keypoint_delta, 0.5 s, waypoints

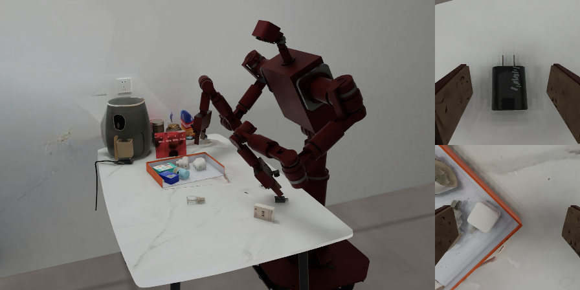R -91 721 2058, -15 99 5, 32 0 95, 74. L 254 787 1608, 65 76 -1, -1 0 -100, 54. Camera 841, 0 34 94, 100 0 0

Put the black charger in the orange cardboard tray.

R500500500500501500500501500 L501528501500501494499502503
